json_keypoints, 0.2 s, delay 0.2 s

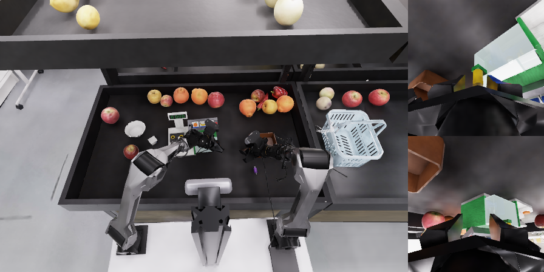R 380 -192 126, 52 55 -66, -71 70 3, 40. L 411 -46 126, 37 -34 -87, 64 77 -3, 37. Camera -160 -4 1084, 54 0 -84, -3 -100 -2
{"right": {"points": [318.2, -257.3, 205.4, 401.5, -212.7, 125.5, 358.7, -170.5, 127.0]}, "left": {"points": [366.3, -5.7, 229.7, 428.9, -24.2, 125.1, 392.9, -67.8, 126.6]}}

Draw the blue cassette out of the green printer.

{"right": {"points": [318.3, -257.3, 205.4, 401.5, -212.6, 125.6, 358.9, -170.6, 127.1]}, "left": {"points": [367.1, -5.1, 226.3, 426.3, -27.6, 121.8, 397.0, -63.1, 123.0]}}
